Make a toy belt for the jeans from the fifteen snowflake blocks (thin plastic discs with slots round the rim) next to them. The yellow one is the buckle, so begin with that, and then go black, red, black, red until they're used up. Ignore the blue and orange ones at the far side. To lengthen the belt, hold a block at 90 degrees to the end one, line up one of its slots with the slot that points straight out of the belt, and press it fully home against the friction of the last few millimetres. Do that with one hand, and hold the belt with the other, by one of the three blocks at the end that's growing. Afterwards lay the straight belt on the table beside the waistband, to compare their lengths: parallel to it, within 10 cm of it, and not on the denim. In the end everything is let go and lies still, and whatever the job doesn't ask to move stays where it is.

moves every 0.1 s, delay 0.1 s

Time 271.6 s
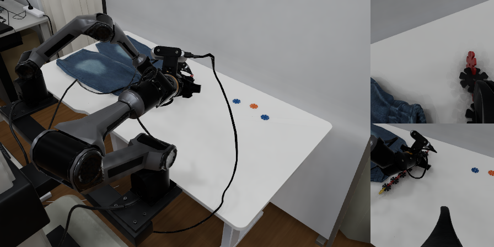C541 R495627438518552584598500479050 L499692544548549572565536433002

L503497500
L502498500
hold
hold
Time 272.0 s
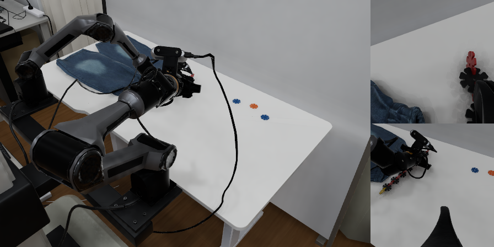C541 R495627438518552584598500479050 L500692545549548573565535433002

hold
hold
L500500500500501500525
L500500500500501500525
L500500500500500500516
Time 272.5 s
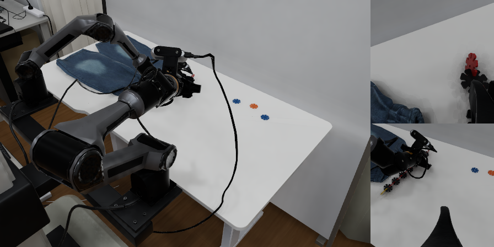C541 R495627438518552584598500479050 L500692545550548572565535432016

hold
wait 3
L497496498
L495490495
L492472488
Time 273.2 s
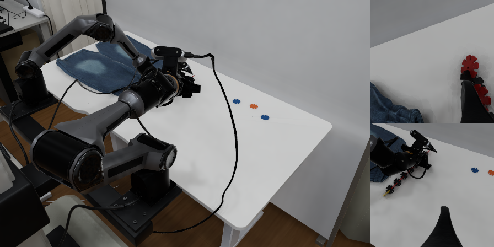C541 R495627438518552584598500479050 L500692544550548572564535432025

L491453482
L490441478
L489438478
L489452482
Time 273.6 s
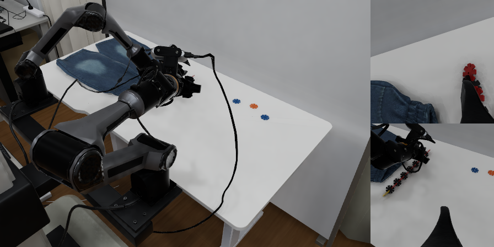C541 R495627438518552584598500479050 L497677540549548573565535433025

L490465486
L493482491
L496493494
L498497496
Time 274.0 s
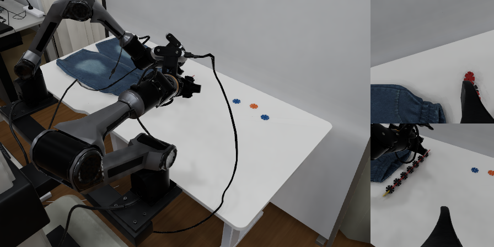C541 R495627438518552584598500479050 L494666537549547573565535433025

L499498496
L499497496
L500497496
L500497497
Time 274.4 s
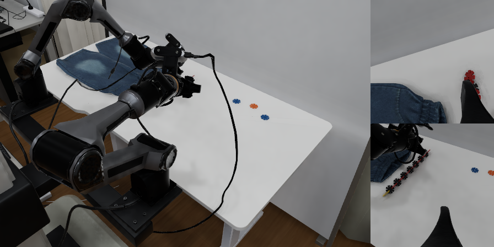C541 R495627438518552584598500479050 L494666536549548573565535433025

L500498498
hold
hold
hold
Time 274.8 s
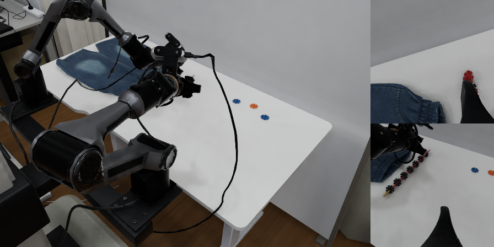C541 R495627438518552584598500479050 L494666536550548573565535433025

hold
hold
hold
hold
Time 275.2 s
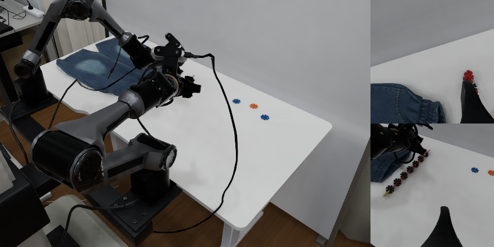C541 R495627438518552584598500479050 L494666536550548573565535433025

hold
hold
hold
hold
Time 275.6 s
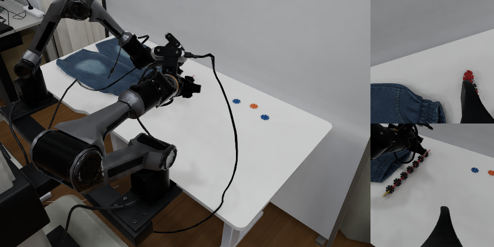C541 R495627438518552584598500479050 L494666536550548573565535433025

hold
hold
hold
hold
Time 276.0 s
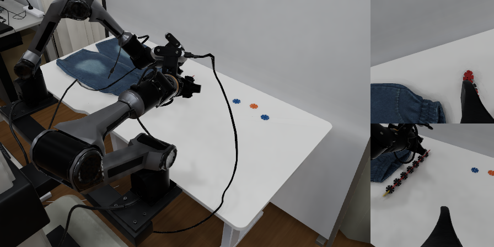C541 R495627438518552584598500479050 L494666536550548573565535433025

done
